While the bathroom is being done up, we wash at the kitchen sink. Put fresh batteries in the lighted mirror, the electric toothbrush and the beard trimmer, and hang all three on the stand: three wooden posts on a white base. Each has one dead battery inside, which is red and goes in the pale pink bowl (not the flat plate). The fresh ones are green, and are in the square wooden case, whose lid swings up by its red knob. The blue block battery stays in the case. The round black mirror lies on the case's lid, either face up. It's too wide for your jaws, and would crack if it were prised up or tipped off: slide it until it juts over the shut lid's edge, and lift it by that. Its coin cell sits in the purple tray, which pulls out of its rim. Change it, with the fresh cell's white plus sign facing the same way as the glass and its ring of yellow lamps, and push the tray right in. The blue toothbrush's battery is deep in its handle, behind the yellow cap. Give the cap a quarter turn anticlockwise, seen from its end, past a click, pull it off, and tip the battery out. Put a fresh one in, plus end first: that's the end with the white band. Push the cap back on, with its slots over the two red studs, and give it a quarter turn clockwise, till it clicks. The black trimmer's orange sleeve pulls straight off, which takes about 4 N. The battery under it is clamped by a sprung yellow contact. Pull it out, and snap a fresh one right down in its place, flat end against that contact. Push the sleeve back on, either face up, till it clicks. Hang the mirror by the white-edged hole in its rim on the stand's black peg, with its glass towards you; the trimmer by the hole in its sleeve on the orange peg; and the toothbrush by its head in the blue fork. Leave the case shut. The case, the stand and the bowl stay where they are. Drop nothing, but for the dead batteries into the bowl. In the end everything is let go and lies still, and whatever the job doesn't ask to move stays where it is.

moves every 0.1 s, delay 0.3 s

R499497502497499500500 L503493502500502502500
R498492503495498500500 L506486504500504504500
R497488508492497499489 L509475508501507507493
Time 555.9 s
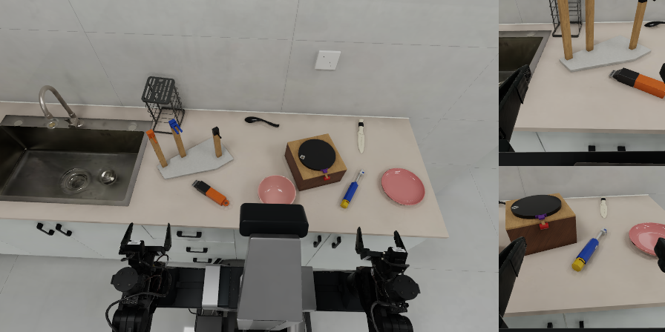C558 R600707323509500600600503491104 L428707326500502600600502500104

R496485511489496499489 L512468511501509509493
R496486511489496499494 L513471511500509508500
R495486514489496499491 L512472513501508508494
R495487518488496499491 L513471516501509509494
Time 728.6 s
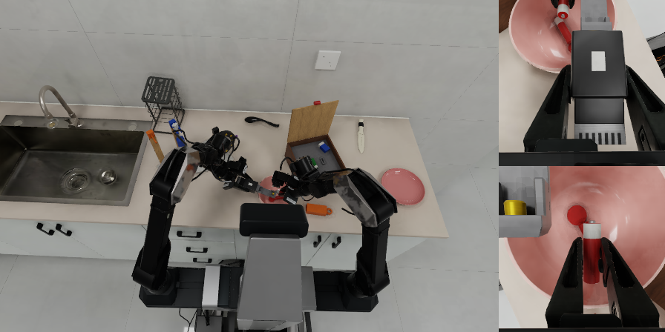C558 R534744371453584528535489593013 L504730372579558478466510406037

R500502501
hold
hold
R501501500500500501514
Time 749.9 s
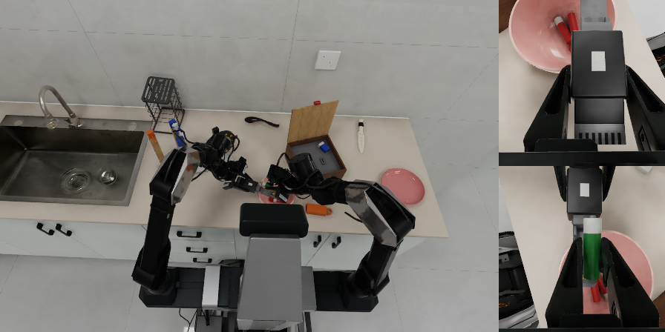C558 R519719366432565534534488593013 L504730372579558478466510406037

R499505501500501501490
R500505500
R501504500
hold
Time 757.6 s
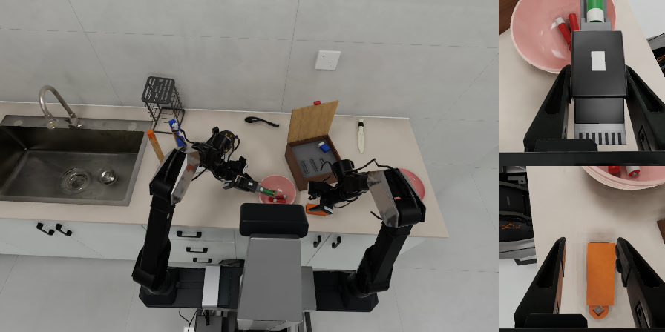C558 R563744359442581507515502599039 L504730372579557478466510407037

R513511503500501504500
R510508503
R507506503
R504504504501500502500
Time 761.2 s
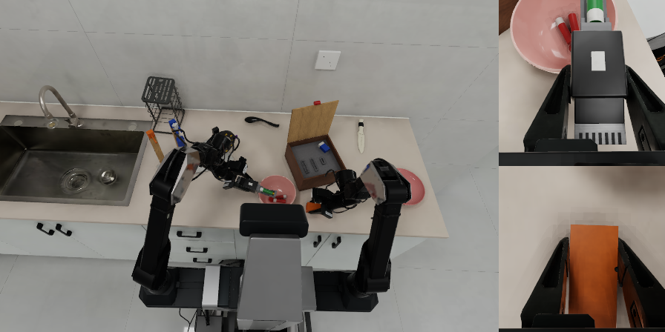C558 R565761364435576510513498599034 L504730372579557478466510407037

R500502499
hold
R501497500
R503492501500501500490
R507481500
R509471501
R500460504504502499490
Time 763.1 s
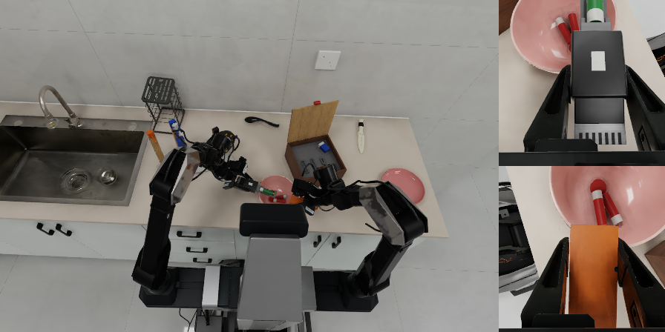C558 R543735360442577528532490594034 L504730372579557478466510407037

R490493500502501503490
R493493501502501503490
R493494502
R492495503
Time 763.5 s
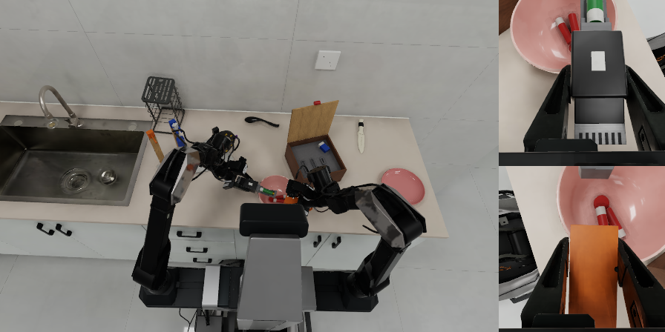C558 R539734359442576530534490593034 L504730372579557478466510407037

R491495504
R494495503
R496495503
R498495503
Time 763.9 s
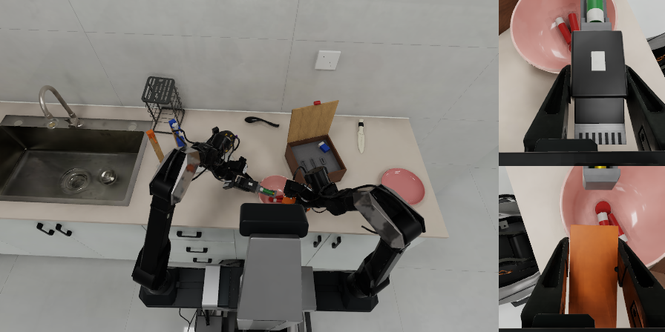C558 R537734359441575530534489593034 L504730372579557478466510407037

R498495503
R498495503
R498495503
R498496502
R499497501
R500498500
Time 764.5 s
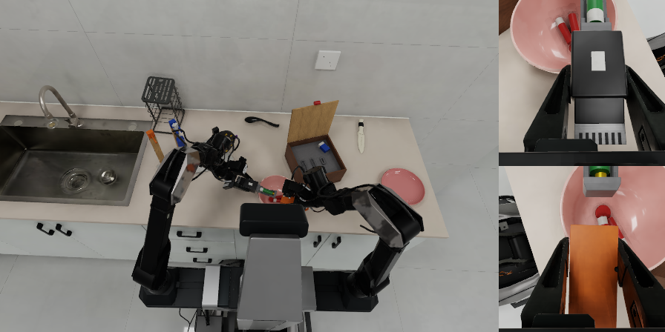C558 R536734359441575530534489593034 L504730372579557478466510407037

hold
hold
hold
hold
R499499500
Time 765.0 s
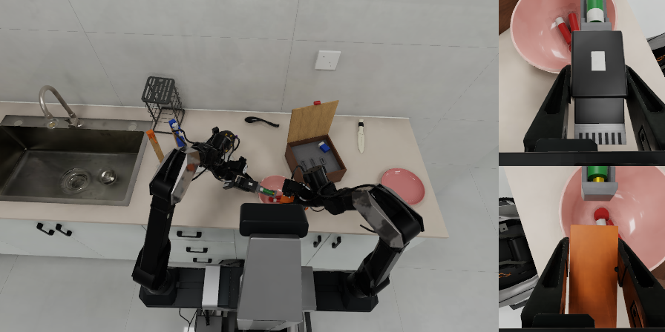C558 R536733360440574531534489593034 L504730372579557478466510407037

R499498500
R499496501
R498495502500500501490
R497496502
R496498502
R496499502
R495500502
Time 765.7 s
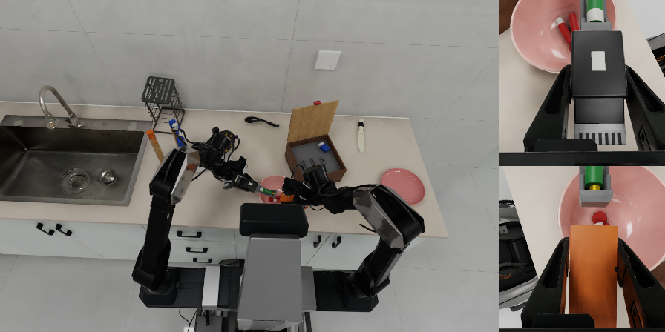C558 R535731360439573531534489593034 L504730372579557478466510407037

R496501501
R497502500
R499502500
R500502499
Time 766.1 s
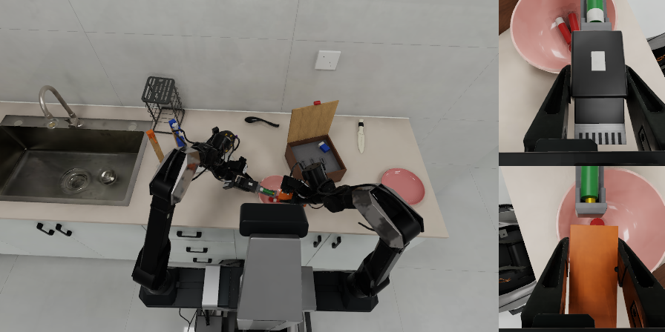C558 R533730361439573531534489593034 L504730372579557478466510407037

R500502500
R500502500
hold
hold
hold
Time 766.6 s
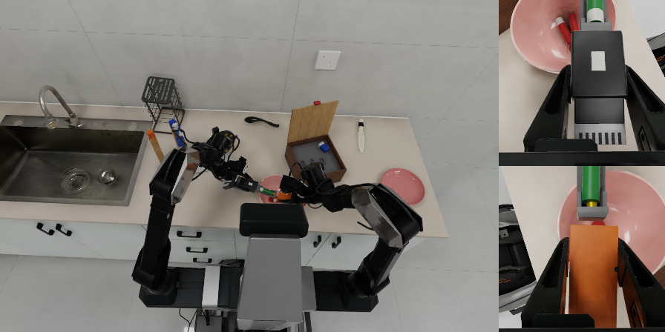C558 R533730361439573531534489593034 L504730372579557478466510407037

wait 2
R499501500
R498501500
R496501501
R495500502
R494500502
R493500502
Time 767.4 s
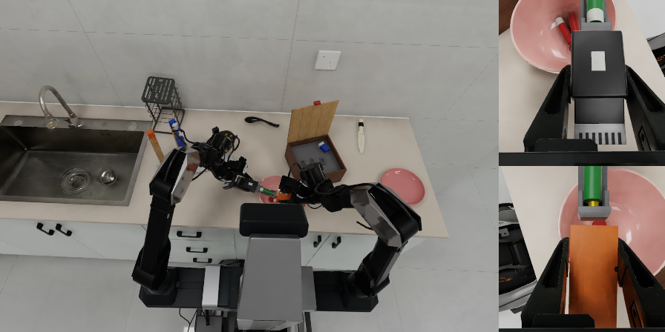C558 R532731361440574531534489593034 L504730372579557478466510407037

R492499503
R494499503
R494499502
R494500502
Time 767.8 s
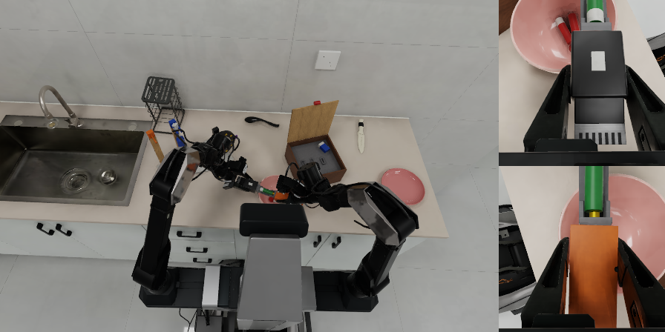C558 R530731362439573531534489593034 L504730372579558478466510407037

R495500501
R497500501
R497500501
R498500501
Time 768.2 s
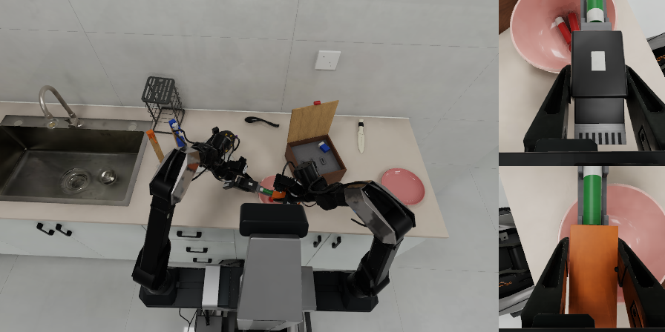C558 R528731363439573531534489593034 L504730372579558478466510407037

hold
hold
hold
R497499501
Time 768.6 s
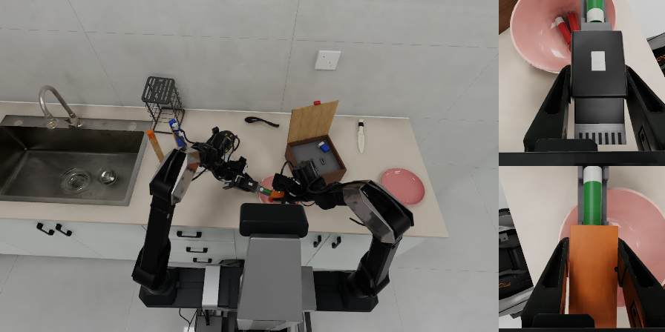C558 R527731363439573531534489593034 L504730372579558478466510407037

R493499502
R486499504
R481499506
R477499508
R476499508
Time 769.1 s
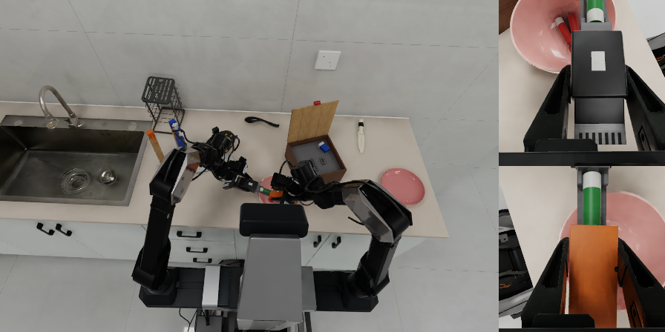C558 R525731364440573531535489593034 L504730372579557478466510407037

R478499507
R478497507
R479495506 L503499498
R482496505 L502499498
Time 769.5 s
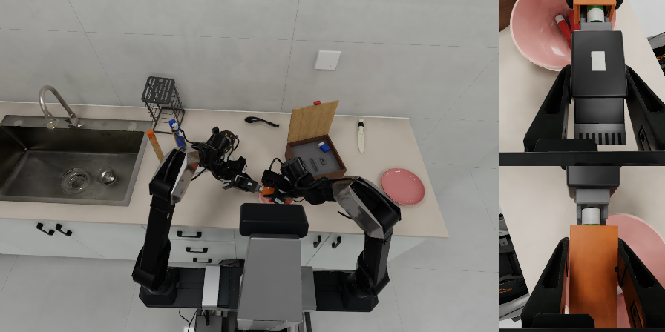C558 R518731367441575531535489593034 L503730372578558479467510406037

R486496504 L502499498
R486495503501499503490 L503498497
R486494502502499503490 L504498496
R486494502502499503490 L505497496
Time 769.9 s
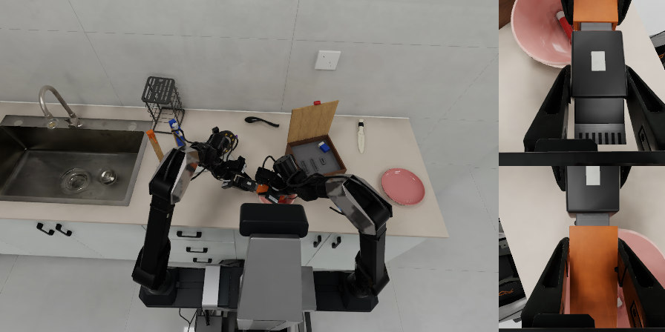C558 R515732369442576530535490593034 L503731373578559479467510406037

R487493502502498504490 L505497496
R490492502503498504490 L506497496
R492491501503499505490 L506497496
R495491500503499505490 L506496496
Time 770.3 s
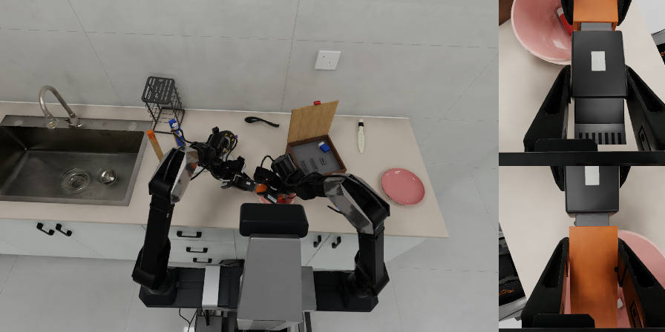C558 R514732369443577530536490593034 L502731373578559479467510406037

R497492499502499504490 L506496496
R498493500502499503490 L505496496
R501496500
R501497501
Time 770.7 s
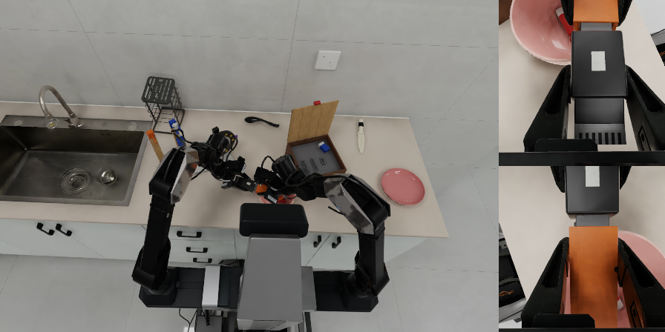C558 R514731369441575530535490593034 L504731372578558478466510406037

R500497501
R500497501
R499497501
R499497501
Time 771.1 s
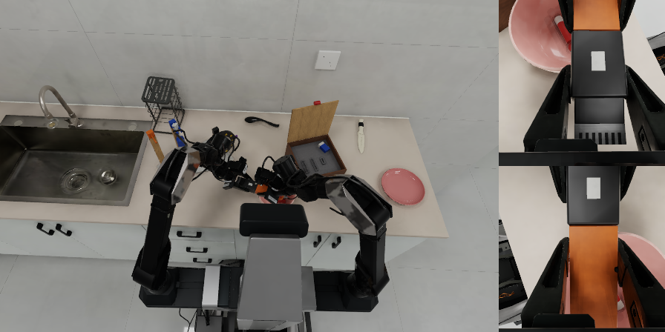C558 R514731368441575531535490593034 L504730372578558477466510407037

R499498501
R499498501
R499498501
hold
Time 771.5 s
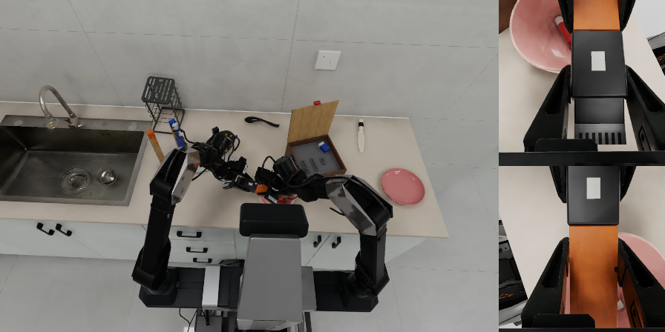C558 R514730368440574531535490593034 L504730372579558478466510407037

hold
L500500501500500500515
L500500501500500500515
L499501500500500500513
L499504501
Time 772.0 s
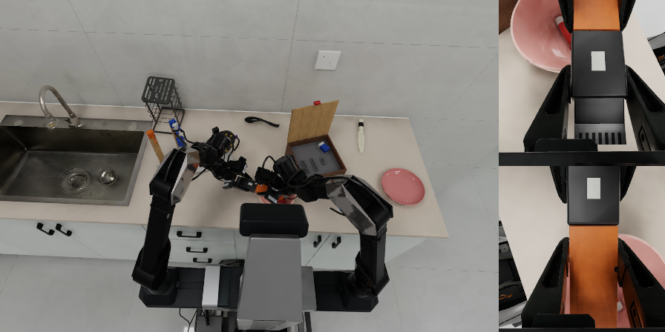C558 R514730368440574531535489593034 L504730372579557478466510407038

L499504501
L499503501
L499502501
hold
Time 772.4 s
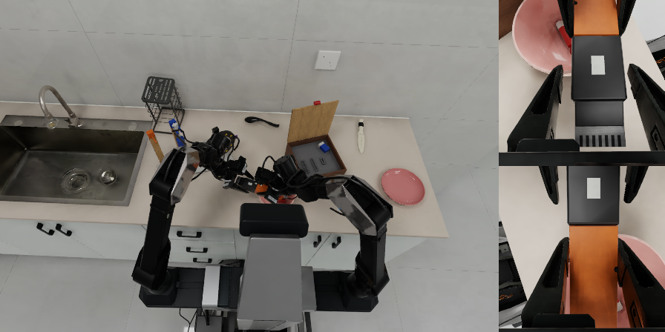C558 R514730368440574531535489593034 L504729372579556478466511407051

hold
L495497501
L490493502
L479485506
L472480509501498501500
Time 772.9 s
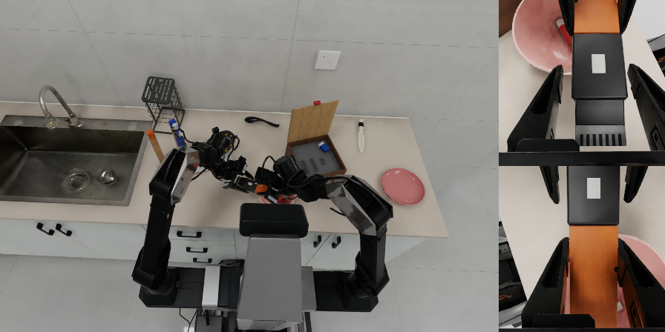C558 R514730368440574531535489593034 L504729371579557477465510407051

L480483509501497500500
L486486505506495502500
L486489500509493504500
R499501500498501501490 L488487495512490505500
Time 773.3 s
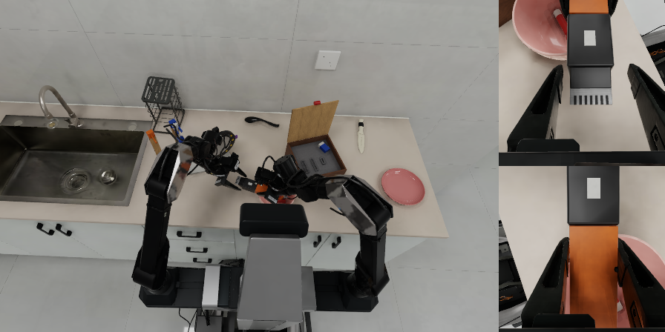C558 R514730368440574531535489593034 L496724374579558479467510406051

R497501501496502502490 L491488493513488505500
R495500502492506504490 L492488490513487503500
R493499503488508506490 L492487489513487501500
R492499504486509507490 L489486488513487499500
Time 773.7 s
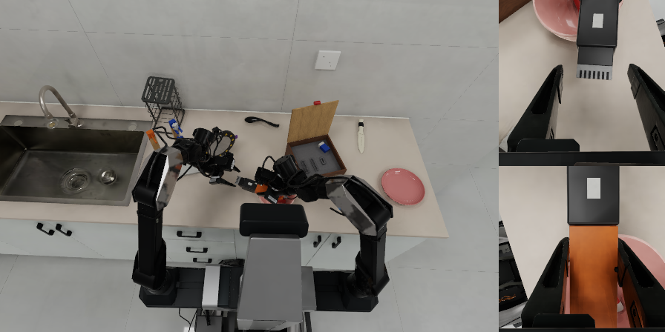C558 R513730368439574530536492593034 L491721375575566499479522405051

R492499505486510507490 L488485487513486498500
R492499504486510506490 L488484486512486496500
R491499504485510506490 L488483485512486494500
R491499504485510506490 L486483484511486493500
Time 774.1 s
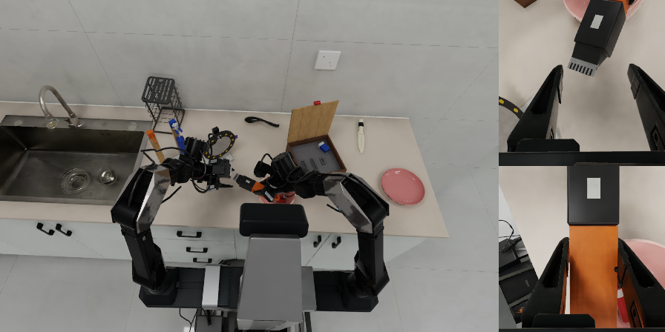C558 R510730369436573524547512587034 L487716372573564526499539408051

R492499505485510506490 L485483482511487492500
R493499504485509506490 L484483480511487491500
R493498504485509506490 L483483479510488490500
R493499504485510505490 L484485479509490489500
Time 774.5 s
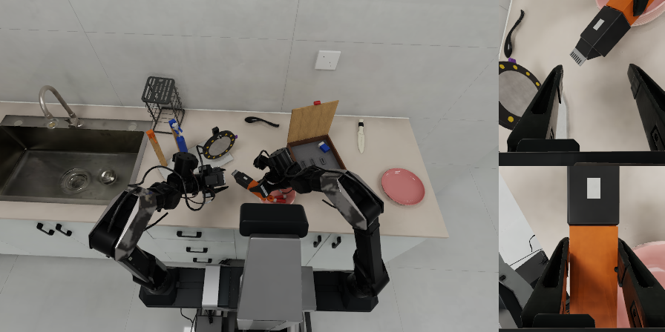C558 R506729370433571518557534575034 L481709368570551550523551417051

R493499504484510504490 L484486481508490489500
R493499503484509504490 L492493487505493493505
R493498504484509505490 L499497493503497496505
R494498504484509504490 L506500500
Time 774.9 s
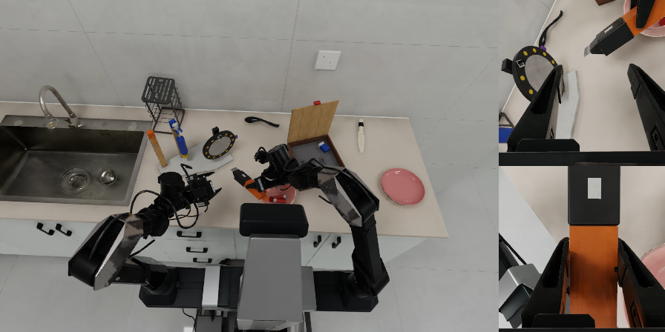C558 R504728371429570512563553557034 L475703361566533568544555430051

R495499504484509504490 L509502504
R494498503484509504490 L511504505
R494498503484509503490 L512504505
R494498503484509503490 L512503505
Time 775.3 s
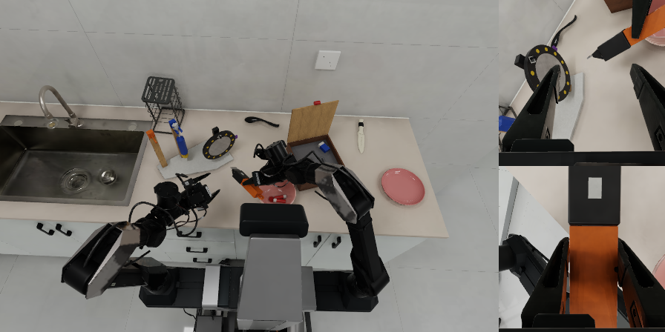C558 R501727372426567506565568534034 L475702360565529571549556433055

R494498503483509503490 L512503505
R495499503483508503490 L512503504
R495498503484508503490 L512503504
R496498503483508502490 L513503504
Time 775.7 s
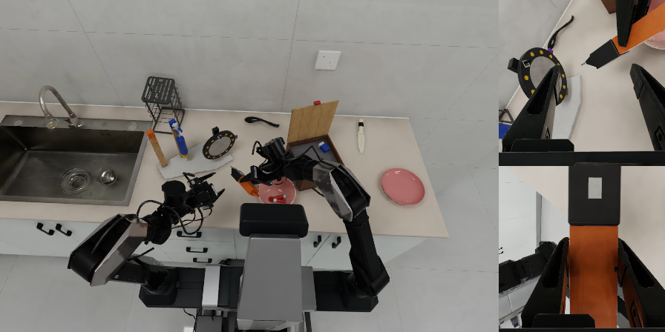C558 R498726372424564501564576509034 L479704362565529570548556432055

R496498503483508502490 L513503504
R496498503483508502490 L513504503
R496498503483508502490 L512504503
R496498502483508501490 L512504503
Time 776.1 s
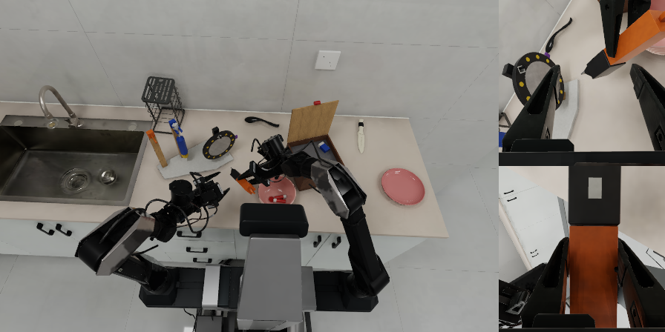C558 R496724373421561495561577483034 L483705364565529570549556432055

R496498503483507501490 L512504503
R497498502483506501490 L512504502
R497498503485506501490 L511504501
R498499502489505500490 L509502501
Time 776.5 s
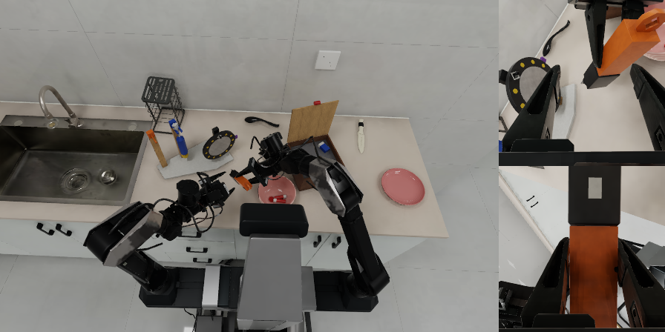C558 R495723374419557489556571458034 L487707365565529570548556432055

R499499501490504500490 L508502501
R499498501489504501490 L508502501
R499498502490504501490 L508502501
R499499502492503500490 L507501501
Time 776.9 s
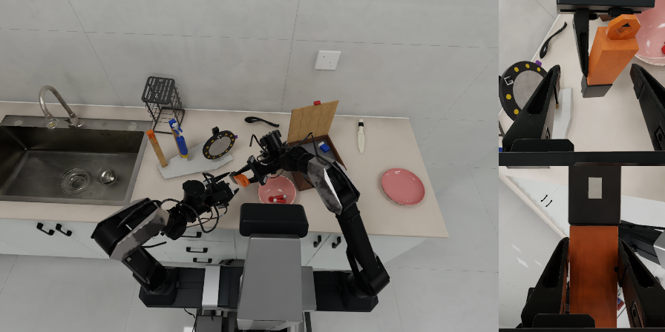C558 R493723374418555486552563442034 L490708365565529570548556432055

R499499501493502500490 L506501501
R499499500495502500490 L504500500
L503500500
hold
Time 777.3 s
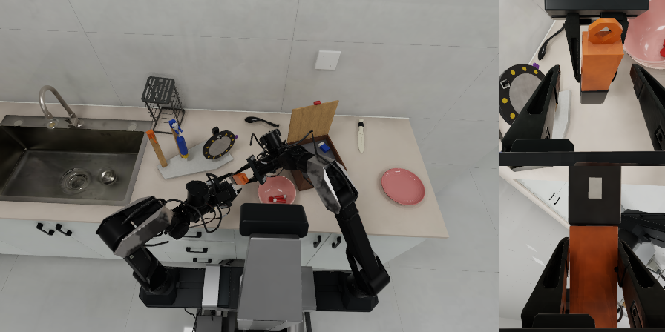C558 R493722374417552483549556433034 L492709365565529570548556432055

hold
hold
L502501502501500499500
L503504504
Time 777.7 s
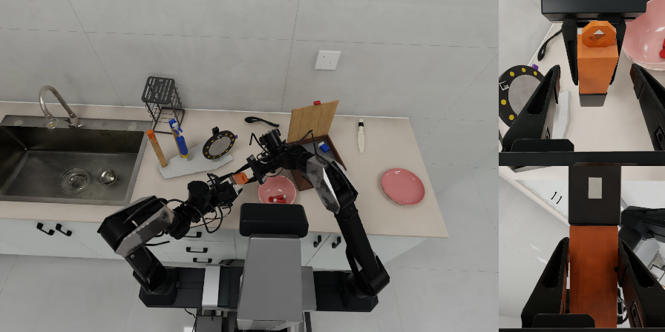C558 R493722375416552483548555432034 L493709365565529570548556432055

L506507507501501499500
L508508508
L507507507500501500500
L506503507
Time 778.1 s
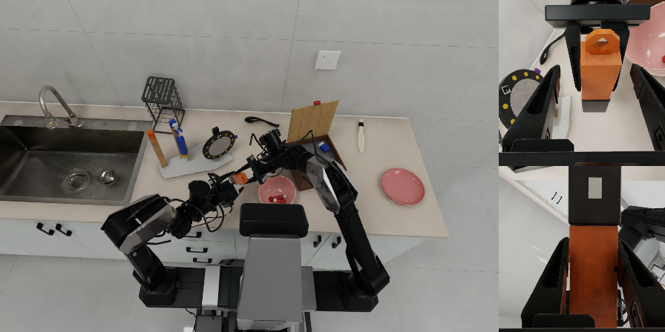C558 R493722375416552483548555432034 L494709367566526571549556433055

L506501506
L505502506
L505502506
L504501504
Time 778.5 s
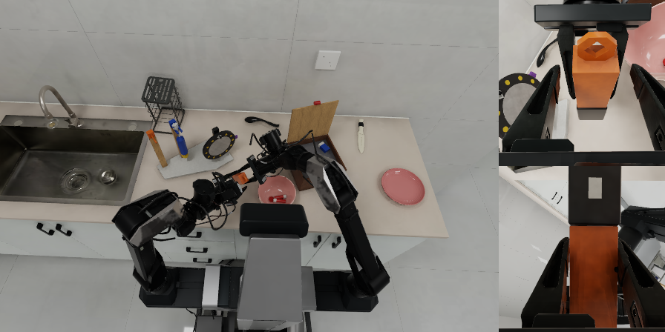C558 R493722375416552483548555431034 L497711369566527570549556433055

L504501504
L504501504
L503501503
hold
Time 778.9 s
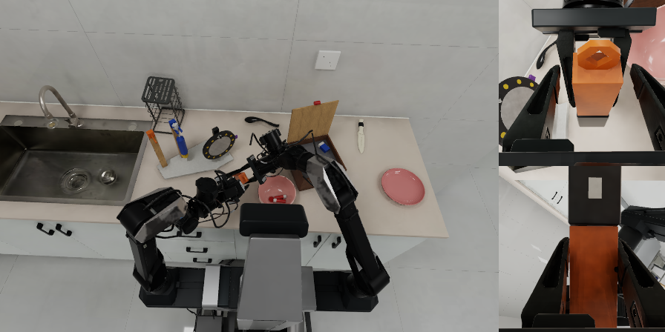C558 R493722375416552483548555431034 L498712371566527570549556433055

L500500501500501500460
L500500500500501500460
L500500500500501500460
L500500500500500500466
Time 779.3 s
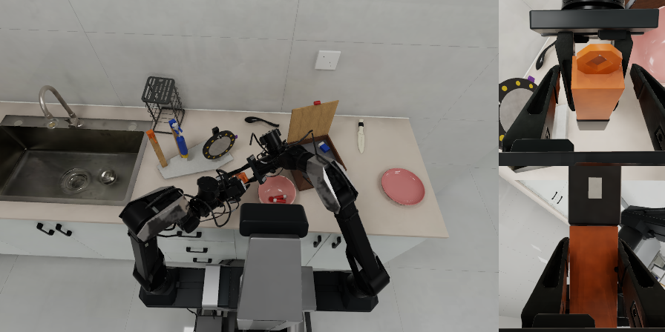C558 R493722375416552483548555431034 L499712371566527570548556433042

L500500500500500500466
L500500500500500500466
hold
hold
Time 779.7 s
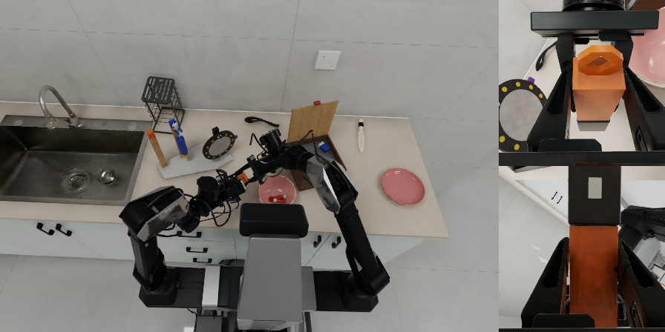C558 R493722374416552483548555431034 L499712371567526570549556433034

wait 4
R500500501500500500517
R500500501500500500517
R500500500500500500514
R501503499 L500498500
R501504499 L500497500
R501503500 L500497500
R501503500 L499498500
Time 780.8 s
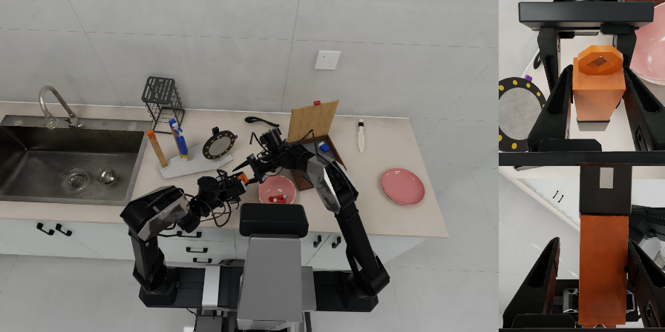C558 R493721375416551483548556432049 L499713371566528569548555432034

R501502500
hold
R505497501
R510493502
R518487506503500501500 L497500504499498499490
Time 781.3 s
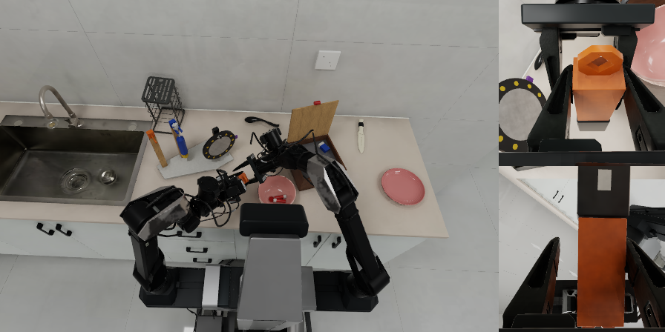C558 R493721375416551483548556432049 L499713371566527570548556432034

R523482509506500501500 L493501508498495499490
R522484512511500500500 L485503515496490498490
R518489514514500499500 L480504520494486497490
R513493515517500499500 L476503524494484496490
